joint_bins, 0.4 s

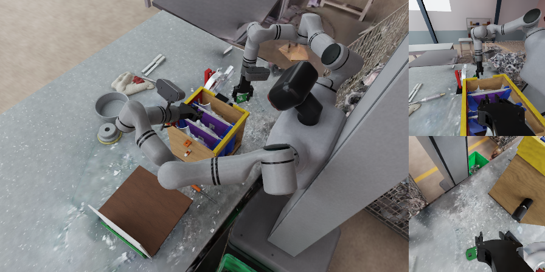R joints 43 72 -115 -90 -97 -90 87, 309 -220 118, -4 18 -98, 73 67 9, 56. L joints -56 -76 101 53 62 96 -102, 354 70 290, -16 -79 -59, -98 20 0, 25. Camera -27 595 1090, 31 -46 -83, -83 -56 0

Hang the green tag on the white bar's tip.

126 127 121 135 127 130 63 227 194 114 106 204 110 82 106 103
